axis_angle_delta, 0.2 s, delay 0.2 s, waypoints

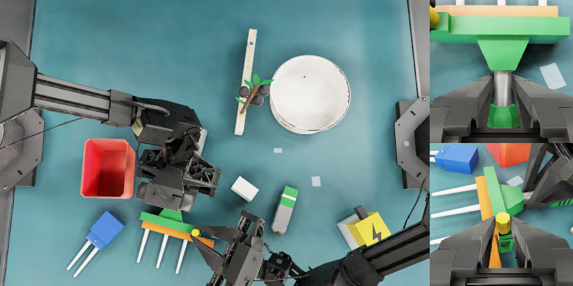R -184 36 66, 41 84 -35, 90 -44 0, 14. L -111 86 22, -52 15 -84, 26 97 1, 16. Camera -158 7 791, 20 0 -98, 1 -100 0

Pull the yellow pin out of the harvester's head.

right position: 0.0 0.0 2.0; rotation: 0.46 -0.17 -0.87 0.2; gripper: 0.0
left position: 0.0 0.0 -0.1; rotation: -0.45 -0.74 -0.50 0.3; gripper: 0.5
